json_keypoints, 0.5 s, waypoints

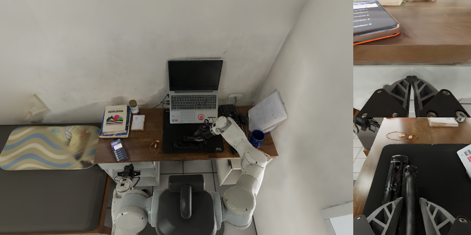R 509 -105 49, 1 72 -70, 100 -2 0, 28. L 361 345 -59, 84 0 -54, 1 -100 0, 0. Camera -123 35 1239, 56 -1 -83, -2 -100 0
{"right": {"points": [507.4, -190.9, 133.1, 485.1, -104.4, 49.5, 532.9, -105.4, 49.3]}, "left": {"points": [260.1, 344.1, 5.5, 361.0, 334.6, -59.4, 360.9, 354.6, -59.5]}}

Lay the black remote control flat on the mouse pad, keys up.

{"right": {"points": [478.2, -152.3, 127.0, 461.6, -65.8, 43.5, 498.0, -66.7, 43.4]}, "left": {"points": [209.6, 345.2, 54.7, 311.1, 335.7, -9.4, 310.9, 355.7, -9.5]}}
